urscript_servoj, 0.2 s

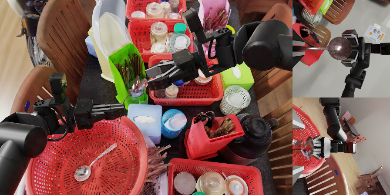R joints -85 -60 95 -100 -95 22 42, 455 -75 376, 2 96 -28, 84 -17 -51, 63. L joints -40 37 -48 -82 61 25 -69, 430 25 300, -20 -98 2, -84 18 51, 11. Camera 142 35 880, 46 -14 -88, -30 -95 0
servoj([-1.4888, -1.0412, 1.6591, -1.7405, -1.6629, 0.3768, 0.7282]) # right
rq_move(105) # right
servoj([-0.7016, 0.6455, -0.8390, -1.4266, 1.0700, 0.4385, -1.2007]) # left
rq_move(229) # left

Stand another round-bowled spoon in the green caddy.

servoj([-1.4881, -0.9882, 1.6606, -1.7321, -1.6601, 0.3805, 0.6939]) # right
rq_move(103) # right
servoj([-0.7053, 0.6457, -0.8430, -1.4260, 1.0673, 0.4339, -1.2024]) # left
rq_move(255) # left
